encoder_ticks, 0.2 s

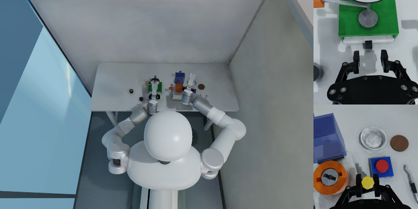R joints 73 34 -81 -90 115 14 -72, 609 -170 135, 73 -16 -67, -22 -98 0, 19. L joints -39 22 53 -94 -80 33 67, 571 91 64, 77 2 -64, 3 -100 0, 33. Camera -165 26 1303, 46 3 -89, 7 -100 0
2884,2437,1123,1021,3361,2211,1230,19,1601,2293,2652,975,1136,2426,2806,33

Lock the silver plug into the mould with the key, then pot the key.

2883,2437,1120,1022,3360,2208,1234,5,1601,2293,2653,975,1136,2426,2806,32
